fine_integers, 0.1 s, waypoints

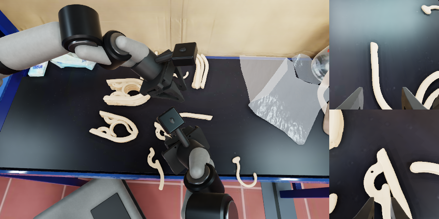R 446 42 48, -5 71 -70, 100 7 0, 13. L 517 99 125, 42 -57 -71, -72 -68 12, 31. Camera 365 -80 550, 21 36 -91, 83 -56 -3
44601,4190,4757,-16909,-18066,-7067,1333,51676,9913,12512,23975,-9671,9119,3145

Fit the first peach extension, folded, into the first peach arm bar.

43595,3083,6009,-17596,-17622,-7369,1251,52407,10000,11596,24749,-9872,8828,3284
